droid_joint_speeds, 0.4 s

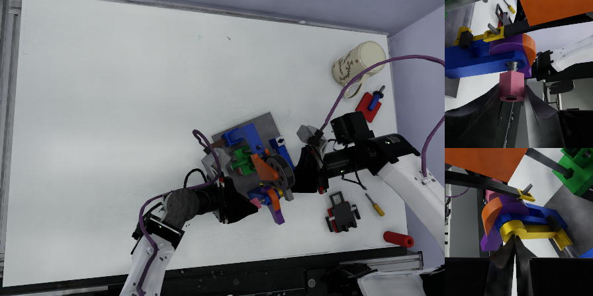R joints 12 111 79 -65 -69 -42, 270 -96 121, -24 90 -36, 62 -14 -77, 0. L joints -30 102 30 63 50 -65, 237 -6 117, 17 -98 -9, -31 -14 94, 26. Camera 297 199 700, 12 -23 -97, -2 -97 23

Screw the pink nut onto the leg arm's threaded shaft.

[0.00, 0.00, 0.00, 0.00, 0.00, 0.00, 1.00, 0.00, 0.00, 0.00, 0.00, 0.00, 0.00, 1.00]
